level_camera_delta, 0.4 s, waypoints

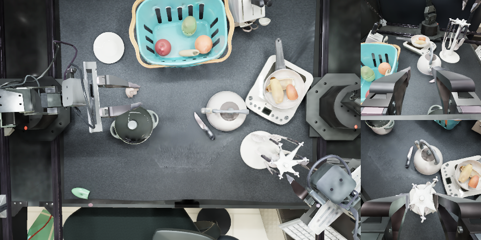R 235 536 -137, -40 86 31, 65 3 76, 31. L -115 564 28, 94 35 6, 9 -7 -99, 32. Camera 803, -3 100 -5, 100 3 0

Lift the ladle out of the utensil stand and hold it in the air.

R559518453505507502499 L561439486506508506499
